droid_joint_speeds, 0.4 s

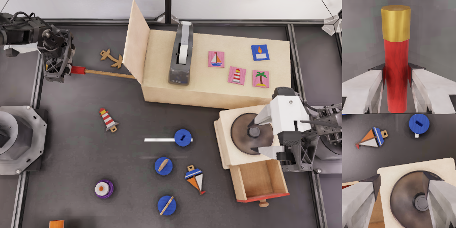R joints 16 -36 40 -12 54 20, -40 -191 252, 0 57 -82, 100 1 1, 44. L joints 53 -4 45 4 50 -124, 217 313 57, 1 5 -100, 100 -9 1, 22. Camera -161 4 795, 30 -1 -95, 0 -100 1

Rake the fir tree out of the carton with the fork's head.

[0.00, 0.00, 0.00, 0.00, 0.00, 0.00, 0.27, 0.15, -0.07, 0.07, 0.02, 0.01, 0.13, 1.00]
